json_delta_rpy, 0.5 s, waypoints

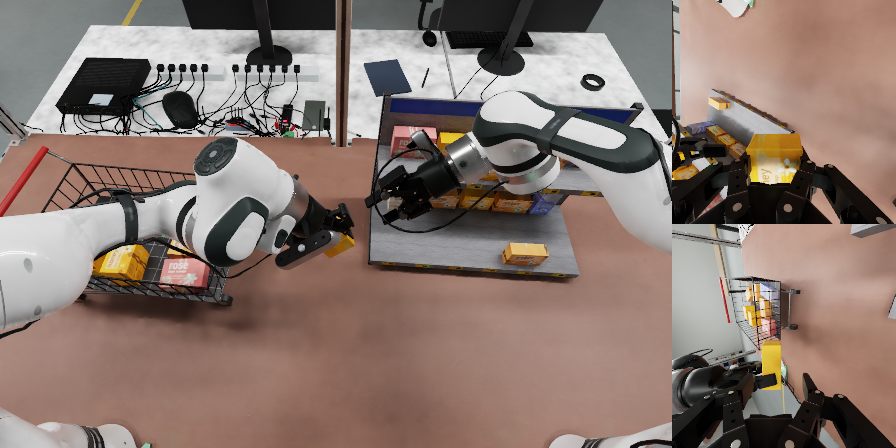R 448 -69 350, -24 81 -54, -2 -56 -83, 68. L 396 15 316, 13 -47 -88, -22 85 -48, 58. Camera -6 10 1011, 54 1 -84, 2 -100 0

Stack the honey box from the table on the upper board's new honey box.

{"right": {"position": {"x": 11.7, "y": 14.2, "z": 2.0}, "rotation": {"roll": 2.3, "pitch": 0.6, "yaw": -0.4}}, "left": {"position": {"x": 4.2, "y": -11.9, "z": 2.0}, "rotation": {"roll": -0.9, "pitch": 0.0, "yaw": 0.3}, "grip": 0.20}}
